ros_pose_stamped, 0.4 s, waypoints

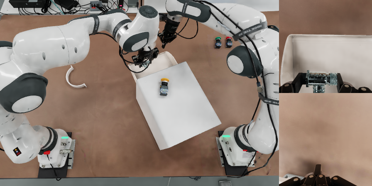R 558 -127 151, -37 25 -89, 27 -89 -36, 0. L 381 -4 233, -1 1 -100, 39 -92 -1, 61. Camera -95 27 1024, 36 0 -93, -1 -100 -1
right_pose: {position: {x: 0.5576, y: -0.1273, z: 0.1510}, orientation: {x: -0.958, y: -0.168, z: 0.167, w: 0.161}}
right_gripper: {position: 0.0000}
left_pose: {position: {x: 0.3811, y: -0.0035, z: 0.2326}, orientation: {x: -0.980, y: -0.196, z: 0.002, w: 0.004}}
left_gripper: {position: 0.0609}

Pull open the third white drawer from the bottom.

right_pose: {position: {x: 0.5577, y: -0.1270, z: 0.1502}, orientation: {x: -0.958, y: -0.167, z: 0.166, w: 0.160}}
left_pose: {position: {x: 0.3855, y: -0.0085, z: 0.1903}, orientation: {x: -0.980, y: -0.198, z: 0.002, w: 0.003}}
left_gripper: {position: 0.0208}
